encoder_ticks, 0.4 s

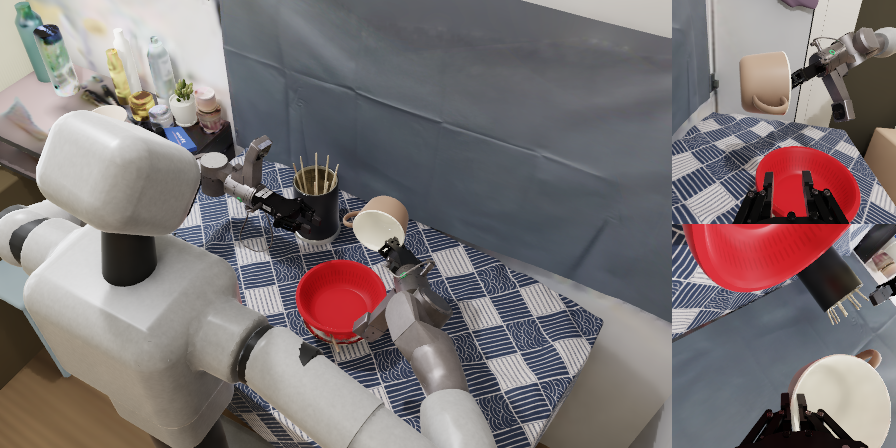R joints -64 79 45 -131 -71 -9 8, 425 -218 235, 79 49 -37, -23 79 56, 7. L joints -40 35 53 -79 -53 3 -64, 413 -28 203, -12 -99 -2, -98 11 16, 29. Camera -336 -506 1154, 60 33 -73, 49 -87 0
1325,2951,2557,559,1238,1943,2137,7,1596,2444,2648,1152,1443,2083,1314,29

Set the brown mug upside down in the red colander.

1301,2987,2502,620,1039,2074,1973,0,1577,2457,2681,1152,1419,2068,1325,30
